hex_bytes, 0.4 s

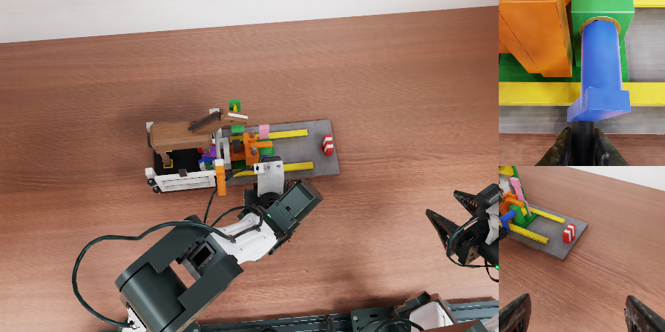R 351 692 172, -48 45 76, 85 0 53, 60. L 45 882 270, -8 71 70, 99 1 11, 12. Camera 910, 1 94 33, 100 -1 0

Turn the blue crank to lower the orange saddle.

8008008008008008006147FD83D806800800800FFF
